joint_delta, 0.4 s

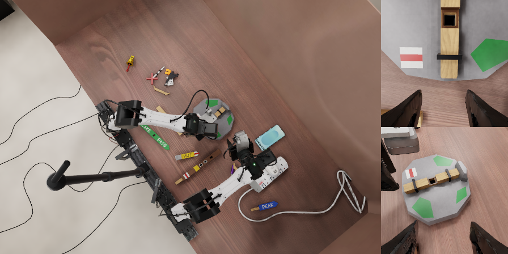R joints -2 112 89 -54 -50 -72, 414 -137 158, 18 76 -63, 97 -25 -3, 50. L joints -43 115 88 -55 -11 -46, 330 0 84, 24 4 -97, 10 -99 -2, 45. Camera 181 -132 1406, 8 12 -99, 81 -58 0

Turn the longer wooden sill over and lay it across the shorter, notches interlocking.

R500500500500500500499 L516477470473495655505
